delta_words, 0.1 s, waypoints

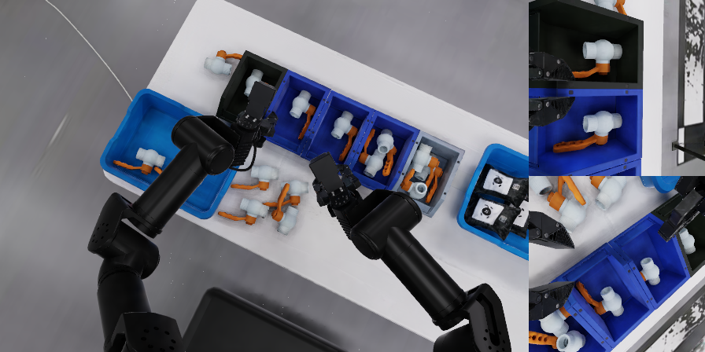R 162 1309 256, -6 84 53, 87 -22 44, 50. L 5 1343 419, 25 82 52, 90 0 -43, 23. Camera 1410, 0 98 19, 100 0 0

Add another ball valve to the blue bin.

R left 49 down 5 near 32 tipnear 4 ccw 17 tipright 2 open 1 L down 3 near 2 tipaway 0 close 23
